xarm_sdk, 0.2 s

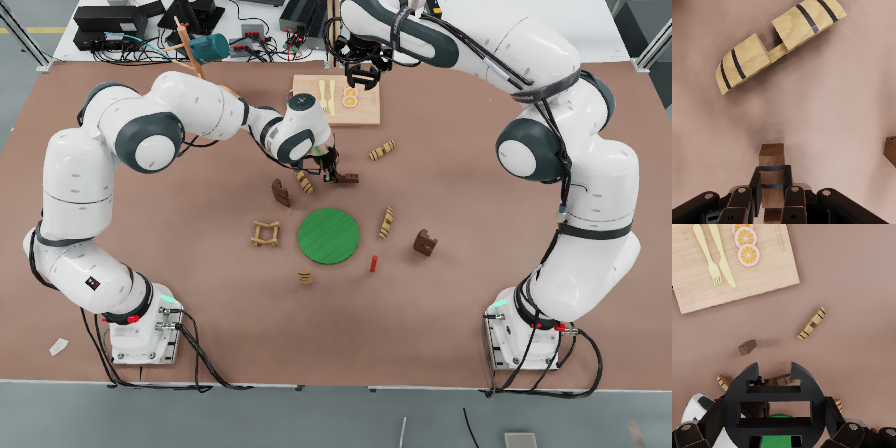R 531 -77 366, 0 0 -100, -24 -97 0, 83. L 430 0 37, 1 -22 -98, 100 0 1, 21. Camera -281 -27 1123, 44 2 -90, 2 -100 -1
right.set_servo_cartesian([530.5, -77.3, 366.3, -179.7, -0.2, -14.1])
right.set_gripper_position(792)
left.set_servo_cartesian([430.5, -0.1, 37.4, 179.7, 12.8, 90.0])
left.set_gripper_position(196)

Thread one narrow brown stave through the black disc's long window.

right.set_servo_cartesian([530.6, -77.6, 366.2, -179.8, -0.2, -14.1])
right.set_gripper_position(415)
left.set_servo_cartesian([434.1, 0.8, 107.4, 181.8, 20.2, 89.1])
left.set_gripper_position(0)
